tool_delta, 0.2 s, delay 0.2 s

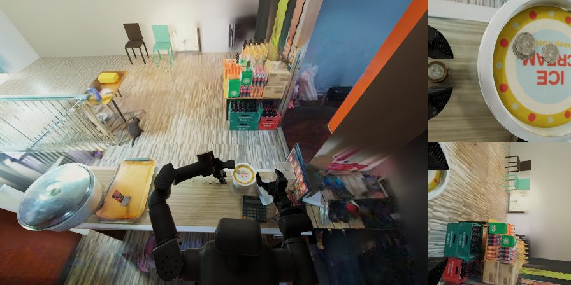R 288 930 517, -13 25 96, 99 -1 14, 105. L 42 1103 548, 34 94 0, -1 0 -100, 37. Camera 1149, -2 78 62, 100 3 0

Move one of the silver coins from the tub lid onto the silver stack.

L533497443500502500501
